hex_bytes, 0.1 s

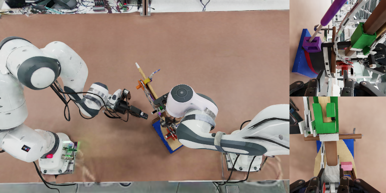R 132 869 174, 4 100 -8, 86 1 51, 29. L -2 932 221, 93 2 -38, 1 -100 -1, 36. Camera 1042, -1 94 34, 100 1 0

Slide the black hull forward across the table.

800800800800800800FFE80380280880080080093D
